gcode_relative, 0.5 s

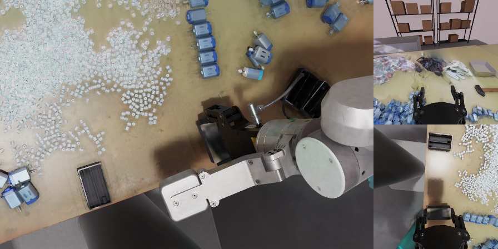R 200 -121 54, -3 14 -99, 100 10 -2, 57. L 570 232 254, 96 -13 -26, -14 -99 -1, 70. Camera 346 94 694, -16 -26 -95, -27 -91 30

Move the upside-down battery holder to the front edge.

T1 G91 G1 X-2.4 Y19.0 Z-18.6 A0.4 B-1.3 C-3.7 S47.4
